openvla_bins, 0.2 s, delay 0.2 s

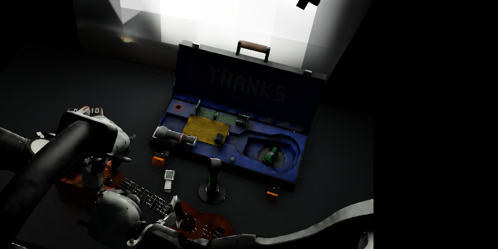R -128 197 932, -29 53 79, -86 -51 3, 16, tips -48 -92 64, -48 -49 69, -30 -74 2, -42 -74 -12, -52 -71 -29. L -171 107 982, 5 72 70, 47 -63 61, 41, tips 10 -102 79, 10 -36 80, 18 -73 14, 36 -72 6, 55 -70 -2. Camera 938, 0 -64 -77

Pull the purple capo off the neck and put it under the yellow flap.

132 124 120 127 128 128 0 128 128 128 128 128 128 128 128 128 128 128 128 128 128 128 128 128 128 128 128 128 60 128 128 128 128 128 128 128 128 128 128 128 128 128 128 128
